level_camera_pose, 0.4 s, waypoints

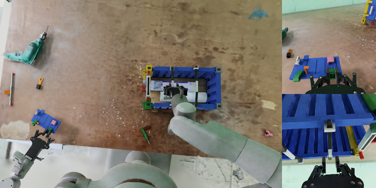R 131 893 136, 1 86 51, -100 -1 2, 22. L -437 1062 -55, 46 26 85, 88 -1 -48, 11. Camera 1150, 0 99 12, 100 0 0
R533723284501586551400499502022 L391766236546526585588499452011

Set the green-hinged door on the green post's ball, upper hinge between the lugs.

R533722286502585553400502501016 L393762238548524584587503450000
